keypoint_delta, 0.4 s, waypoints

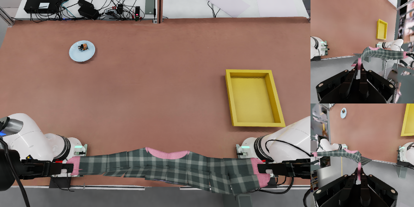R 275 464 1, -51 86 0, 86 51 4, 11. L -226 455 1, 51 86 2, 86 -51 1, 11. Camera 1038, -1 93 36, 100 1 0

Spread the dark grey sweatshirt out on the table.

R499497480514509500495496498 L508505476486509495504496495
